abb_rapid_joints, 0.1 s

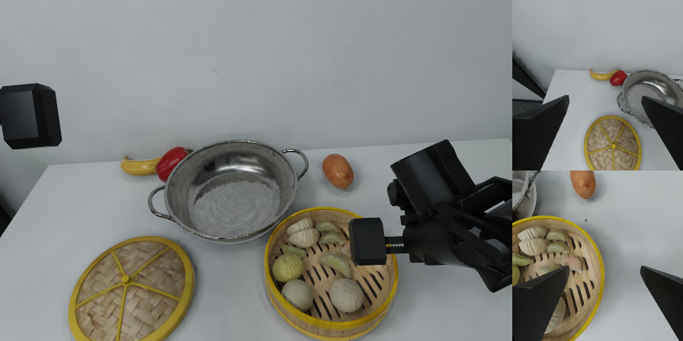R joints 25 77 44 -28 14 23, 303 -199 108, 54 -1 -84, -3 -100 -1, 86. L joints 1 73 83 -50 -1 0, 357 306 335, 76 3 -65, 3 -100 -1, 86. Camera 35 3 549, 71 3 -70, -3 -100 -8
T_ROB_R: MoveAbsJ [24.5,76.5,44.4,-27.8,13.6,23.1], vmax, fine, tool0;
T_ROB_R: g_MoveTo 85.8;
T_ROB_L: MoveAbsJ [1.0,72.8,82.9,-50.1,-1.0,0.0], vmax, fine, tool0;
T_ROB_L: g_MoveTo 86.0;

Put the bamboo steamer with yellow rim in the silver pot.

T_ROB_R: MoveAbsJ [26.1,76.8,41.7,-25.8,14.2,24.5], vmax, fine, tool0;
